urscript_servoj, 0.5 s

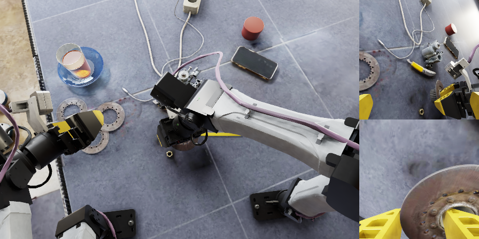R joints 48 100 70 -48 -15 33, 206 34 78, -5 32 -94, 28 -90 -32, 38. L joints 24 50 42 -46 52 -4, 237 221 200, 64 -58 -50, -13 -72 68, 94. Camera 59 34 694, 30 -4 -95, -12 -99 0
servoj([0.8431, 1.7403, 1.2177, -0.8321, -0.2547, 0.5710]) # right
rq_move(153) # right
servoj([0.4120, 0.8727, 0.7305, -0.8098, 0.9092, -0.0654]) # left
rq_move(0) # left

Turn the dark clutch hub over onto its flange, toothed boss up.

servoj([0.6487, 1.3871, 0.8848, -0.4528, -0.6618, 0.5260]) # right
rq_move(255) # right
servoj([0.2525, 0.8522, 0.4975, -0.3011, 1.1153, -0.4086]) # left
